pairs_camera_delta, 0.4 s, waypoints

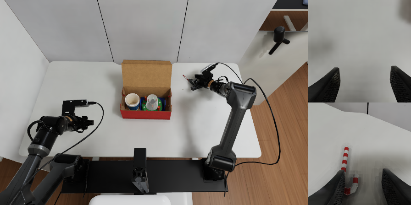R 238 -147 1126, -55 -37 75, 79 -54 31, 44. L -327 86 816, -1 7 100, 100 -1 1, 60. Camera 933, 1 -48 -88

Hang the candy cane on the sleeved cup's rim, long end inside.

R: position x=-16 y=+9 z=-4 rotation rx=-0.1 ry=+1.0 rz=+1.7 grip=+1 | L: position x=+0 y=+0 z=+0 rotation rx=+0.1 ry=+0.0 rz=+0.0 grip=+1
